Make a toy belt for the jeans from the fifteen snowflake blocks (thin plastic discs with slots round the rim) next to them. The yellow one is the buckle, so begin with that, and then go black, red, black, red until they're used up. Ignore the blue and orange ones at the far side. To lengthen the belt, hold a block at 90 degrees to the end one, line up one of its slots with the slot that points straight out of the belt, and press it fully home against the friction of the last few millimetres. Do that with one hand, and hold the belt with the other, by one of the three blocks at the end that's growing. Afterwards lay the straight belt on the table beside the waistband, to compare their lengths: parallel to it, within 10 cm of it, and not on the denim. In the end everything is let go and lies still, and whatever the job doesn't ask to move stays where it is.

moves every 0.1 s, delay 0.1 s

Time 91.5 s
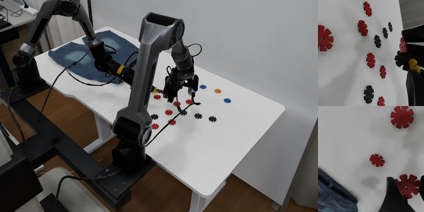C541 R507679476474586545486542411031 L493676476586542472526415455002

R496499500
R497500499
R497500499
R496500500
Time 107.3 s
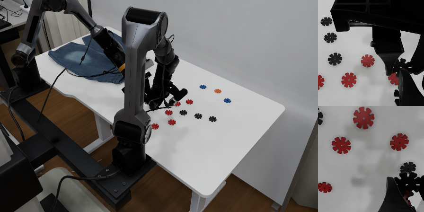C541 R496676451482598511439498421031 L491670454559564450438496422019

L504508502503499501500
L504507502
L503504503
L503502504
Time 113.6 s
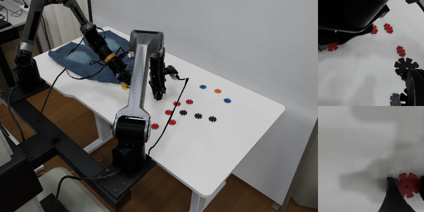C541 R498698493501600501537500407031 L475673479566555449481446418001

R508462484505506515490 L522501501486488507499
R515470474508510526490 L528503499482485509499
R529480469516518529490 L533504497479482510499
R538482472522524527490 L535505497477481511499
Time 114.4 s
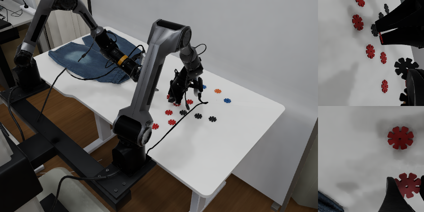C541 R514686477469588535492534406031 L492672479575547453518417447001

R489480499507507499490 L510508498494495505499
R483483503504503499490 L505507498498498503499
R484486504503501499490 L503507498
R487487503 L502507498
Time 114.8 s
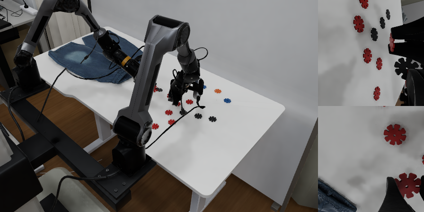C541 R512683475474586543484540410031 L495673479576545454525414456002

R493489503 L502507498
R497490503 L501507498
R499491502 L501506499
R499492502 L501504499
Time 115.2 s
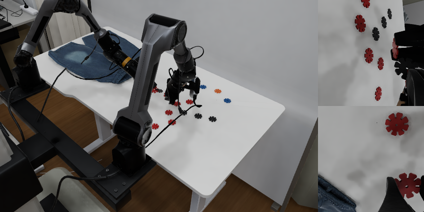C541 R509682475474586544484541410031 L495674479576546454525414455002

R499492502
R499491502
R500493502
R500496501
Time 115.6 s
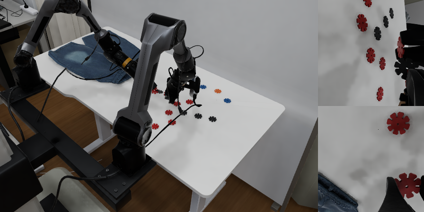C541 R509680476475586545483542411031 L495675479575547454526415455002

hold
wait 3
R499501500
R498502499
R497501499
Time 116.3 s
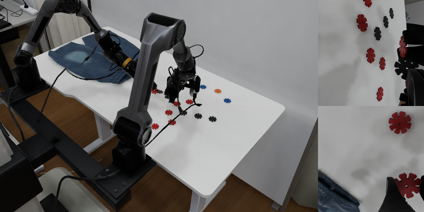C541 R509680476475585545483542411031 L495675479575547454526415455002

R497501499
R497500500
R497499500
R496498501
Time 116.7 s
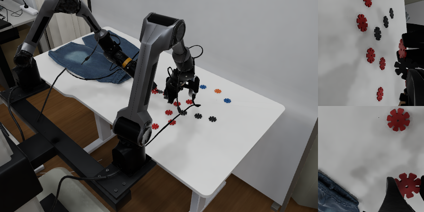C541 R508680475474585545483542411031 L495675479575547454526415455002

R495499501
R495499501
R495499500
R497499500
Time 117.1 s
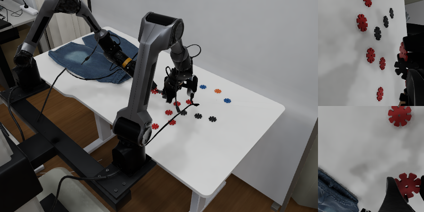C541 R506679476474585545484542411031 L495675479575547454526415455002

hold
hold
hold
hold
hold
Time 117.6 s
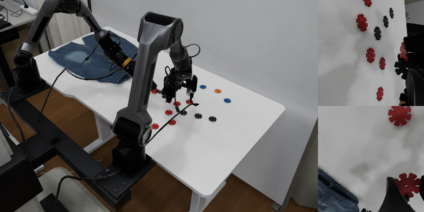C541 R506679476475586545483542411031 L495675479575547454526415455002

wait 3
R489499500500497503490 L502498502500499499499
R480497500500495505490 L504496503
R463495497499491510490 L509492506499497497499
R446492495499487515490 L514488509498495496499
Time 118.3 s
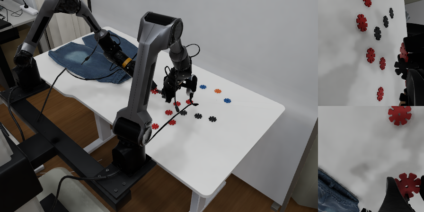C541 R506679476475585545483542411031 L495675479575547454525415454002

R438491492498484518490 L516486510498495496499
R428489489498481521490 L519484512498494495499
R429488489498482521490 L518484512498494495499
R431488489498482520490 L518484511498494495499
R431488490498482520490 L518484511498494495499
R431488491498482520490 L518484511498494495499
R431488491499482520490 L518484511498494495499
R431488490499482520490 L518484511498494495499
R431488490499482520490 L518484511498494495499
R431488490499482520490 L518484511499494495499
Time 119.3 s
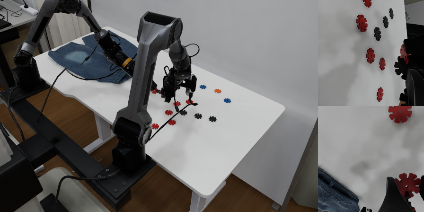C541 R505679476475585545483542411031 L495675479576547454526415455002

R464494496499490510490 L509492506499497497499
R497499501500498501490 L500499500500501500499
R500500501500499500490 L499500500
R503501499500500499490 L498500500
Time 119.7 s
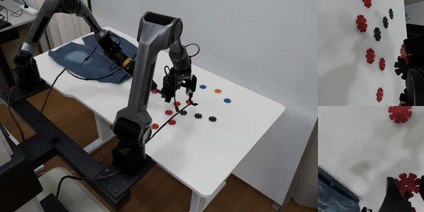C541 R505679476475585546483542411031 L495675479576547454526415455002

R502501499500500499520
R502500499500499500520
R514495494500499500516 L493500503503502499499
R527490490 L486500506507505498499
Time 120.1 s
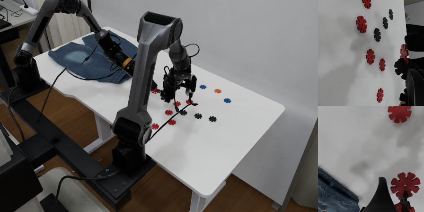C541 R505679476474585545482542411049 L495675479576547455525415454002

R519499485494496499500 L477499510512509496499
R507509483489492498500 L471495512515512494499
R476517475481487495500 L465493511518515492499
R450523467475484492500 L461492509519517491499
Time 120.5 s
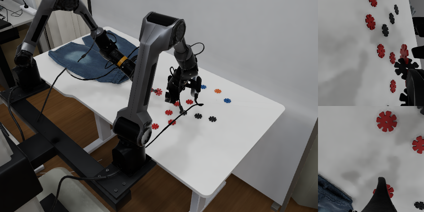C541 R508679470473588538487536407050 L488676483573551455519421442002

R438523459474481486500 L458492507520518490499
R440520454476480480500 L456492506520519490499
R454515461485481477500 L459493503518518491499
R466513471493482476500 L462493501515517491499
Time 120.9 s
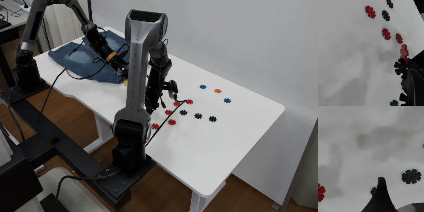C541 R486685456481598504513506401050 L475674487570554453500435424002

R482517485499488484500 L470494498511514493499
R493522495501493490500 L477494497508511494499
R500517501502497496500 L486494497505507496499
R502512500 L492494497502504497499
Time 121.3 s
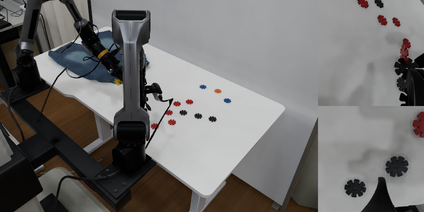C541 R479690450498600499526499404050 L466674487567556451485446417002

R503506500 L496495497
R503505500 L497496497
R503505500 L497496497
R503505500 L497496497
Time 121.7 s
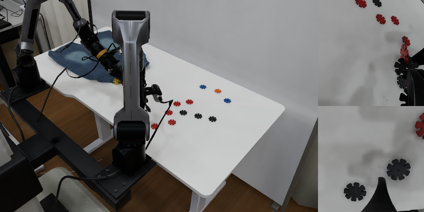C541 R479691450499600499526500404050 L465673487567556451483447417002

R502503500 L497496498
R501502500 L498497498
L499499499
hold
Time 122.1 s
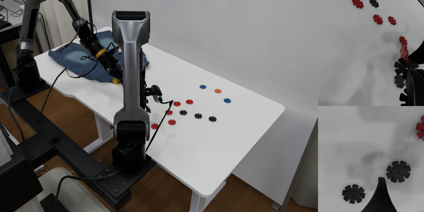C541 R479692450499600499528499404050 L465672486567555450482447417002

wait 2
R499508502
R498516503502500499500
R498518503
R499516503
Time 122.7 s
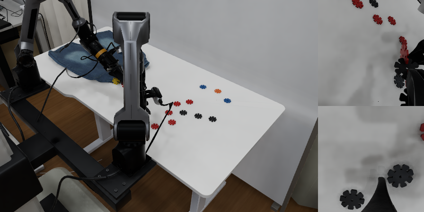C541 R480695450500600499528499404050 L465672486567555450481447417002

R499512501
R499509500
R499503499
R499499499
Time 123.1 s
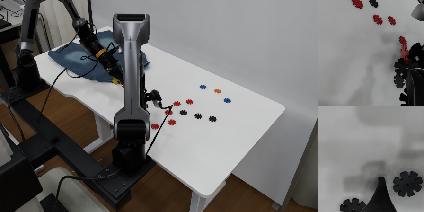C541 R479699451501600501528501404050 L465672486567555450481447417002

R499499499500500500460
R499500499500500500460
R499500500500500500465
R499500500500500500470
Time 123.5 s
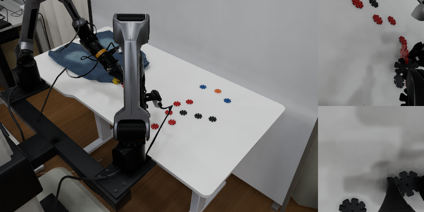C541 R479699450501600501528500404031 L465672486567555450481447417002

R499500500500500500470
R499500500500500500470
R499494500
R500488500
R504473499500503501490 L506501494505504499499
R508460498499507502490 L513502488509508498499
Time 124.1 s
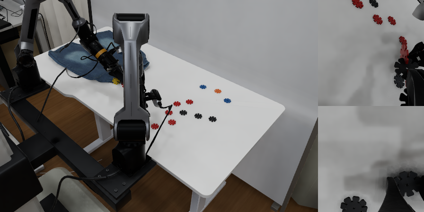C541 R479697451501600501528501404031 L465672486567555450481447417002

R525462492498521505490 L522503478516513495499
R541470486497534508490 L529503473522516493499
R551478482498545512490 L533502465526519491499
R552483480499549514490 L536501461527519490499
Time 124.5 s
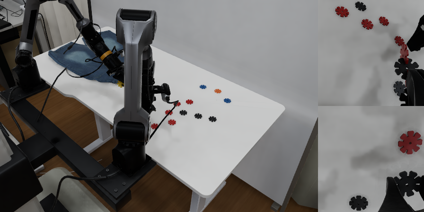C541 R489686449496600500503501400031 L471672478562559448464463414002

R546485481502548515490 L534499461524517490499
R539484485504545514490 L530498464521514490499
R517483497504533510490 L522498473516510493499
R498483508504523507490 L517499480512507494499
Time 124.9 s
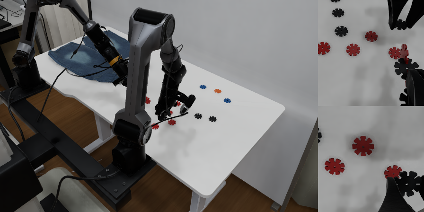C541 R504682443484598507452499412031 L481670464559564451443490419002

R486486513503512505490 L511501490507503497499
R483489514502507503490 L506503497505501499499
R485491512501503502490 L505503501503499500499
R488491511501502502490 L504503502
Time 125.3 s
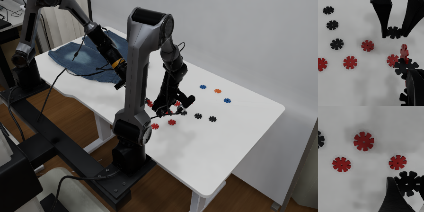C541 R502680446482598511440498420031 L483670460558565452438497422002

R494492509 L504502502
R498492508 L504502502
R500493507 L504502502
R500493506 L502502501
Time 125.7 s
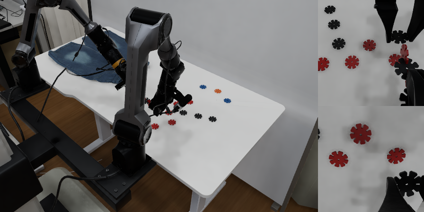C541 R499679447481598511440497420031 L484670460559566453438498421002

R500493506
R500493506
R500495505
R500497503
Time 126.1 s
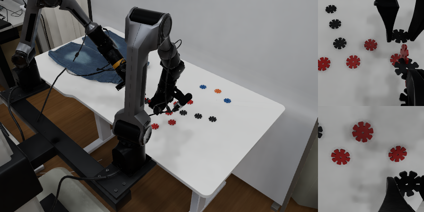C541 R500678448481597512440497420031 L484671460559566454439499421002

R500498502
hold
hold
hold
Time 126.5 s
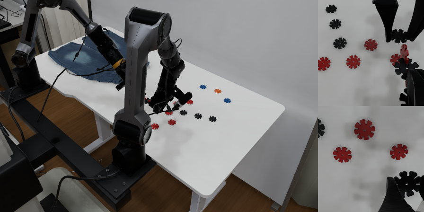C541 R500678449480597512439498421031 L484671460559566454439499421002

hold
R499500500
R497501501
R496500502
R496500503
R497500503
R498500503
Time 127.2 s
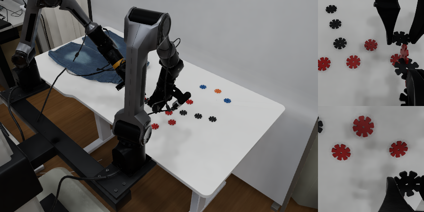C541 R498677449480597512439497421031 L484671460559566454439499421002

R498500503
R498500503
R497499503
R496499503
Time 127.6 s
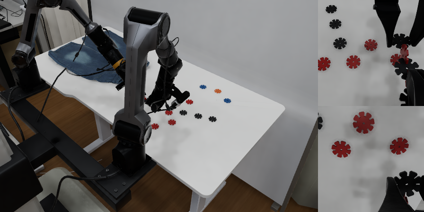C541 R497677450480597512439498421031 L484671460559566454439499421002

R496499503
R496499504
R498500503
R498500502
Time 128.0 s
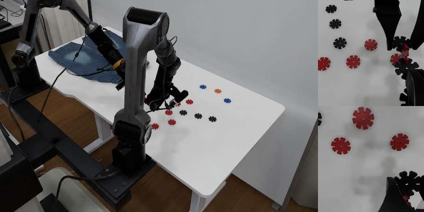C541 R496677451480597513438497422031 L484671460559566454439499421002

hold
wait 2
R497499503 L502498499
R495499506501500501490 L503496498499500499499
R491497511503500502490 L505492493498501497499
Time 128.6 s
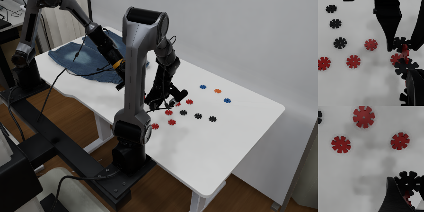C541 R496677451481597512439498421031 L484671461559566454439499421002

R488495515504500503490 L508489489498502496499
R485493519505501504490 L509485485497503495499
R482491522506501504490 L510481480495504495499
R483490520506500504490 L510481479495504495499
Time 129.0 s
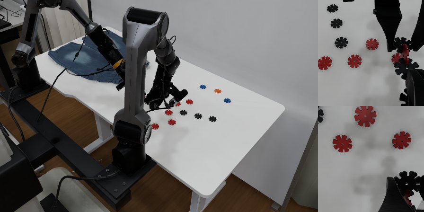C541 R496677452481597513438498421031 L484671461559567455439500421002

R483490519505500504490 L509481479495504495499
R483490518505500504490 L509481479495505494499
R483490518505501504490 L509481479495505494499
R483490518505501504490 L509481479495505494499
R483490518505501504490 L509481479495505494499
R483490518505501504490 L509481479495505494499
R483490518505500504490 L509481479495505494499
R491495507502500502490 L505489488496502497499
R500500496499500501490 L500498497498500500499
R500500496499500500490 L500498497
R500500496498500500490 L499499497499501500499
R500500496 L499498497499501500519
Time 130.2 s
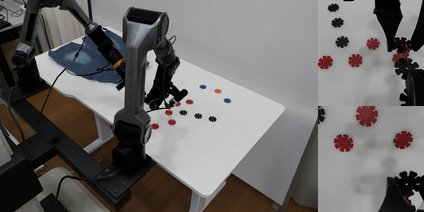C541 R496677452481597513439499421031 L484671461559567455440500420002

R500500497 L499498497499501500519
R500500497 L500498497499501500512
R501500498 L500498497
R502500498 L500498497
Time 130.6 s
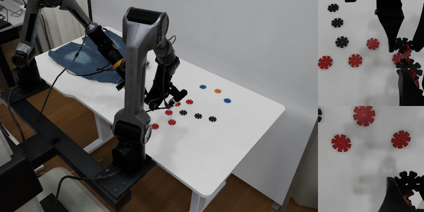C541 R495677452480597513438497421031 L484671461559567455440500420019

R502500498 L499498497
R502500498 L500498497
L502497496
L504495495
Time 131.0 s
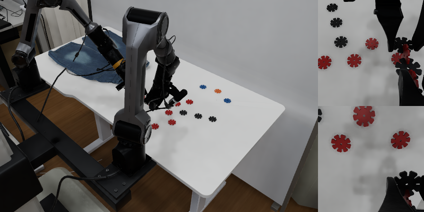C541 R495677452480597512439497421031 L484671461559567454439499421019

L509496493
L512499492
L513502492
L512506492
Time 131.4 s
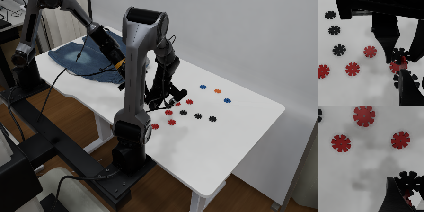C541 R495677452480597512439498421031 L487669458559565452438499421019

L511508495
L509509497
L507509499
L506509500
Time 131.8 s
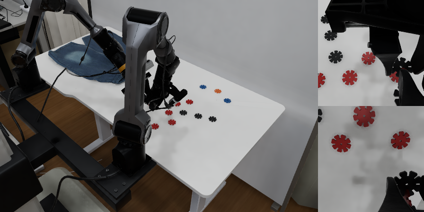C541 R495677452480597512439498421031 L490671454558565452437498422019

L505507502
L505505503
L504504504
L503503504
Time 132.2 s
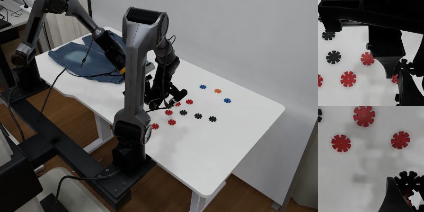C541 R495677452480597512439498421031 L491672454558566452437498422019

L502502504
L502502504
L502502504
L502502503
